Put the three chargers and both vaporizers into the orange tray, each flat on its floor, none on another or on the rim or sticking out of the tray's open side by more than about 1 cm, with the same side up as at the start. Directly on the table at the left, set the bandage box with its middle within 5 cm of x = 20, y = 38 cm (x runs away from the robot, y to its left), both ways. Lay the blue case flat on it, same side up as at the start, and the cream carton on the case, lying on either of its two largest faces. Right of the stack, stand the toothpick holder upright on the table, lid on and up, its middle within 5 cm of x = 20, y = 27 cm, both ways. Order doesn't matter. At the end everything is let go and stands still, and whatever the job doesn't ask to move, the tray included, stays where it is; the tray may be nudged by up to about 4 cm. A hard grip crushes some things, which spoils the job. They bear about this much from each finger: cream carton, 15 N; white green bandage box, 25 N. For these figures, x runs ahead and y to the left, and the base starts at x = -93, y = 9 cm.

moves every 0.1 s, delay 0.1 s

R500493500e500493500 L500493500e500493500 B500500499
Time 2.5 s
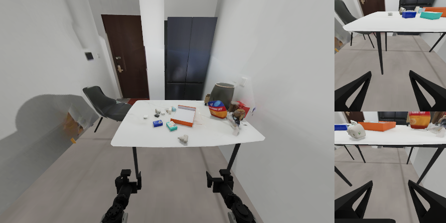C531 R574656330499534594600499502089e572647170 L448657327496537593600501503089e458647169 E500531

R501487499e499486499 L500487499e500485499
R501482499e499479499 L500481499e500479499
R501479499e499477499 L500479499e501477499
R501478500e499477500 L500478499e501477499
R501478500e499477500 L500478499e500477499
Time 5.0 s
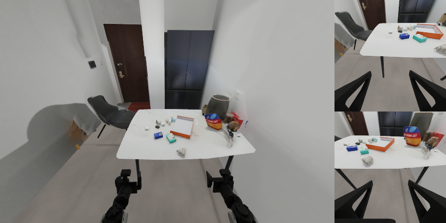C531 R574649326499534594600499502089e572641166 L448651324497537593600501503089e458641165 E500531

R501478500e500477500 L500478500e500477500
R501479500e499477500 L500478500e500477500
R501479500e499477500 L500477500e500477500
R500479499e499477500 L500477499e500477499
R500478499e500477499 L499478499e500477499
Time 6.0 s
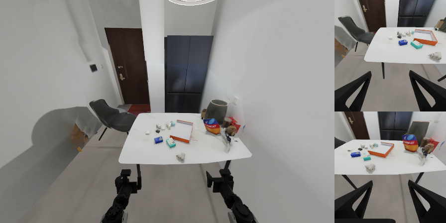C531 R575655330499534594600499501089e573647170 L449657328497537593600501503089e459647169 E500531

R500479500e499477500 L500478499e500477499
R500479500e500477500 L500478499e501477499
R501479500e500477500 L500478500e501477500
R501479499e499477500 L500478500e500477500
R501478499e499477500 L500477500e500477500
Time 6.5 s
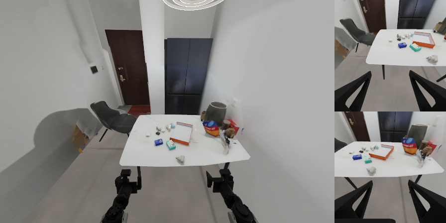C531 R574653328499534594600499502089e573644169 L448654326496537593600501504089e459644167 E500531

R501479499e499477500 L500478499e500477499
R500479500e500477500 L499478499e500476499
R500479500e499477500 L499478499e500476499
R501478500e499477500 L500477500e500477500
R501478500e499477500 L500478500e500477500
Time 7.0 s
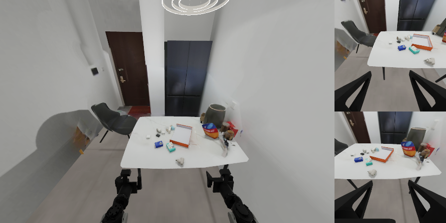C530 R574654329499534594600499501089e571645169 L448655327497537593600501503089e458645168 E500531

R501479500e500477500 L500478500e500477500
R501479499e500477500 L500478499e501477499
R501479499e499477499 L500478499e501477499
R500479499e499477500 L500478499e500477499
R500485500e499484500 L500485500e500484500
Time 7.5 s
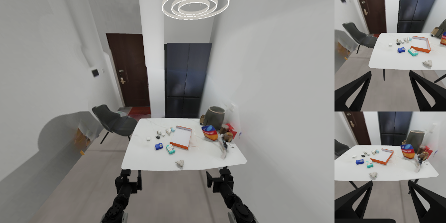C532 R574658327499534594600499501089e571650167 L448660325497537593600501503089e457650167 E500531

R501493500e500491500 L500492500e500491500
R501498500e500496500 L500497500e500496500
Re499497500 Le500497499
Re499498500 Le500497499
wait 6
B505501495
B510502491
B514503488
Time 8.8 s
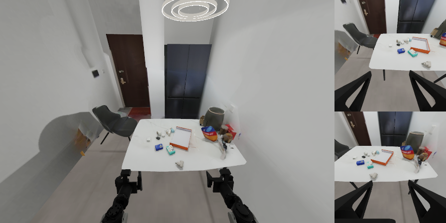C532 R570658328500534594600499500089e566649168 L444659327498537593600501502089e452649169 E500531

B518504486
B519504486
B519505486
B519505486
B519505486
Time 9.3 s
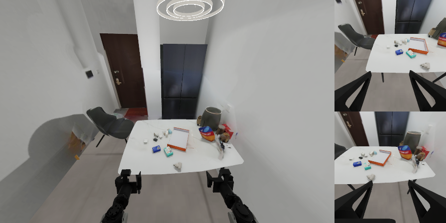C531 R578655328499534594600499502089e576647168 L452657326497537593600501503089e462647167 E500531

B519505485
B519505485
B519505486
B520505486
B520504486
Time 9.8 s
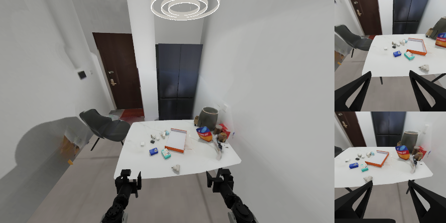C531 R575656329499534594600499501089e572647169 L449657327497537593600501503089e458647169 E500531

B520504486
B519505485
B519505486
B519505485
B519505486
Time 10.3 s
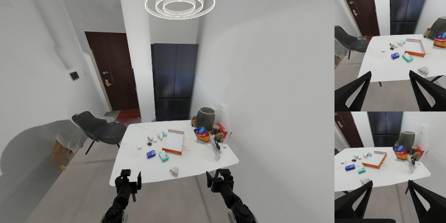C531 R576657327498534594600499503089e575648167 L449658324496537593600501504089e461648165 E500531

B519505485
B519505485
B519505486
B519505486
B519505486
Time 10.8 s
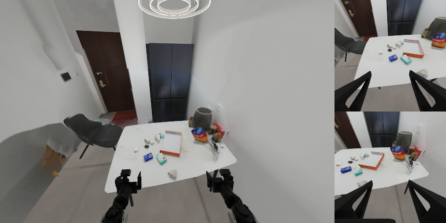C531 R575660328500534594600499501089e571651169 L449661328498537593600501502089e458651169 E500531

B519505486
B519505486
B520505486
B520505486
B520505486
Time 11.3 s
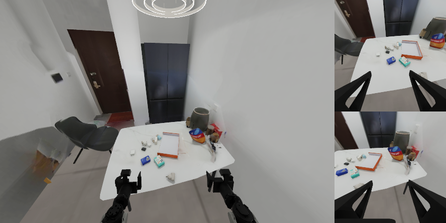C531 R573655329500534594600499501089e569646169 L447656328498537593600501502089e456646169 E500531

B519505485
B519505485
B519504485
B519504486
B519505486
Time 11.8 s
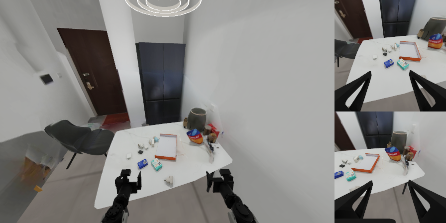C531 R578656329500534594600499500089e574647170 L452657329498537593600501502089e460648170 E500531

B519505486
B519504486
B519504486
B519504486
B519504486
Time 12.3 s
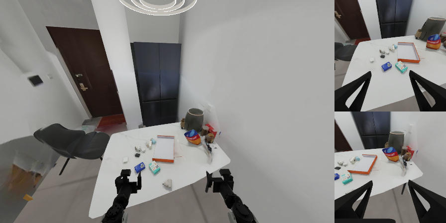C531 R575655329500534594600499501089e572646169 L448657327497537593600501503089e458647169 E500531

L500498500 B520504486
B520504486
B520503485
B520503485
B520503485
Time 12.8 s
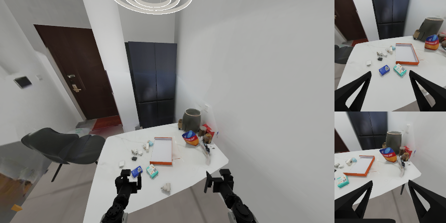C531 R576655327499534594600499502089e574646168 L449656324496537593600501504089e461647166 E500531

B519503486
B519503486
B519503486
B520503486
B520504486
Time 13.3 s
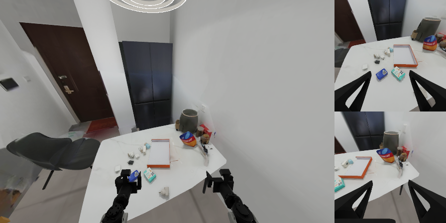C530 R576654326500534594600499500089e572646167 L450656326498537593600501502089e458646167 E500531

B520504486
B520504486
B520503486
B519503486
B519503486
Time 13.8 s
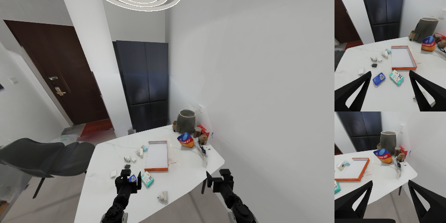C531 R576655328499534594600499501089e573647168 L450657327497537593600501503089e459647168 E500531

B519503485
B520504485
B520504485
B520504486
B520504486
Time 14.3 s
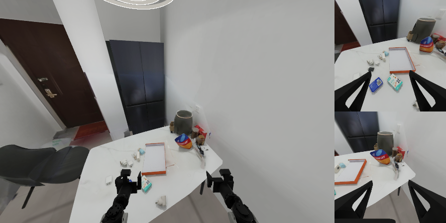C530 R576653329500534594600499501089e572645169 L449655328497537593600501502089e458645169 E500531

B520503486
B519503486
B519503486
B519503486
B520504486
